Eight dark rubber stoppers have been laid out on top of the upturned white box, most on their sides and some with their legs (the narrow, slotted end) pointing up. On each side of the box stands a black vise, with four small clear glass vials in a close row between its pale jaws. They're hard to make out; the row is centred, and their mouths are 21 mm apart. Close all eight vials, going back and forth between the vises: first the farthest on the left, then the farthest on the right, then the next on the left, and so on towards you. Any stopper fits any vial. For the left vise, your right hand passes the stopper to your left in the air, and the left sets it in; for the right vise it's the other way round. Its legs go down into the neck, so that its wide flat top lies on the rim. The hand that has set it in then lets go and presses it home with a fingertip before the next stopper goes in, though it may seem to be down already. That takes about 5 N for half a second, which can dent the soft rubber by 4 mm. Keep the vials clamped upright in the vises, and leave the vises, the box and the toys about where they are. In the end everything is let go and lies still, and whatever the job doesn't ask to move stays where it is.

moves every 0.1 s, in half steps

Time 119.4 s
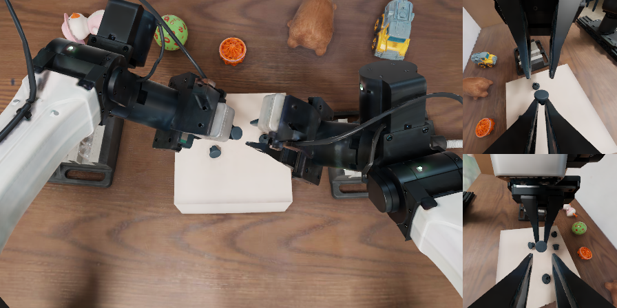C575 R504630293416548527523487596027 L499636294581558489476516404011

hold
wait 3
R498498500
R496500500
R488504501
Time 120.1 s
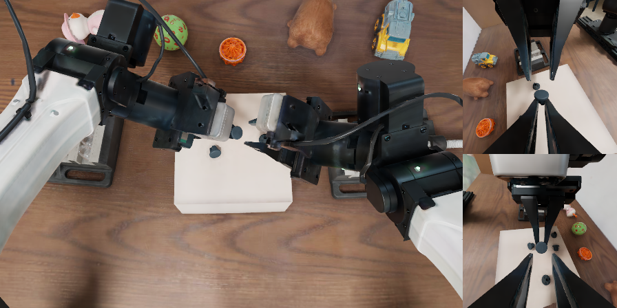C575 R503630293416548527523486596027 L499636294581558489476517404011

R484508503
R482514503
R484516503
R488514503
